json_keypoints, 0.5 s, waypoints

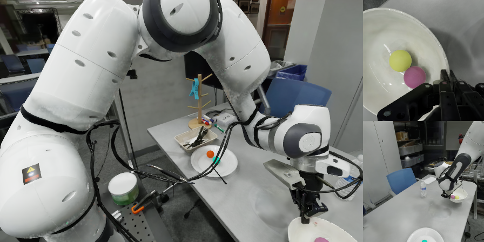R 553 -236 93, -17 -29 -94, 44 83 -34, 5. Camera 92 -327 641, 44 75 -50, 85 -53 -6
{"arm": {"points": [573.6, -200.8, 205.5, 547.7, -246.2, 96.7, 558.7, -225.6, 88.4]}}

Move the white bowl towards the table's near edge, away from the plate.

{"arm": {"points": [560.1, -249.9, 197.0, 538.7, -291.6, 86.1, 547.6, -274.4, 79.8]}}
